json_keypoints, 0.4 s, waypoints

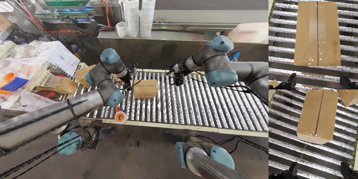R 466 -202 226, 4 27 -96, 95 29 12, 88. L 426 94 188, 3 -26 -97, -99 -11 0, 88. Camera 148 27 740, 39 6 -92, 8 -100 -4
{"right": {"points": [460.8, -235.1, 341.4, 414.9, -217.6, 219.4, 517.2, -186.9, 232.8]}, "left": {"points": [422.7, 124.4, 303.9, 372.4, 87.8, 188.1, 479.3, 99.8, 187.8]}}

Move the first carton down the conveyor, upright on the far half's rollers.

{"right": {"points": [456.1, -178.7, 308.4, 400.2, -154.8, 191.8, 506.9, -141.1, 193.1]}, "left": {"points": [422.5, 124.6, 304.0, 372.5, 88.2, 188.0, 479.5, 99.6, 188.2]}}
